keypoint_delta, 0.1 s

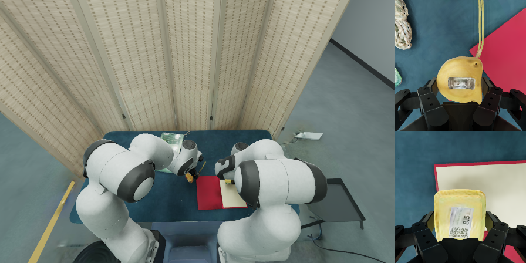R 224 1001 481, 0 100 -1, -1 -1 -100, 72. L -43 999 490, -2 100 -1, 83 1 -56, 63. Camera 1077, 0 76 65, 100 0 0

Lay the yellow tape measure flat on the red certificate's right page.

R503515490501499462501500542 L514488479472500527537501481
